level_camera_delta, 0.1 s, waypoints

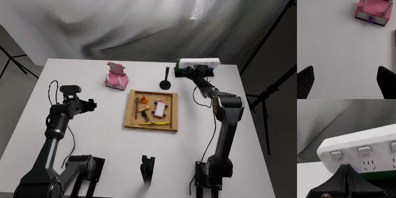R 252 802 694, -28 27 92, 92 34 18, 0. L -312 703 391, -3 78 62, 100 0 5, 84. Camera 930, 0 86 51, 100 0 0

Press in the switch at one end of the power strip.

R494496501498490479500 L501500500500499499501
